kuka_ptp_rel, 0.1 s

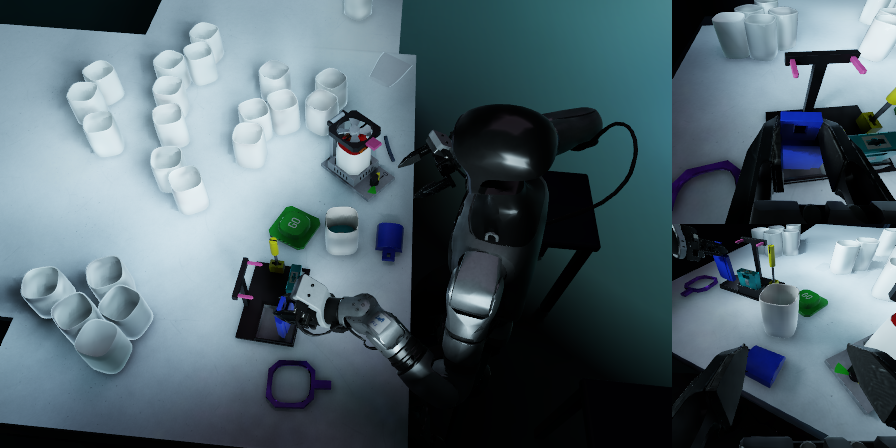R joints 49 -57 -15 -38 44 -6 26, 175 -167 137, 70 60 -37, 65 -76 -1, 79. L joints -4 35 2 -36 -49 44 35, 321 195 109, 92 7 -37, 8 -100 2, 28. Camera 58 608 1090, 20 -53 -83, -94 -35 0

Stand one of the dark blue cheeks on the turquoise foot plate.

R: GRIP(79.8)
L: PTP_REL {A1 4.91, A2 3.42, A3 5.40, A4 -2.00, A5 -3.64, A6 -1.69, A7 -9.01}
L: GRIP(16.2)
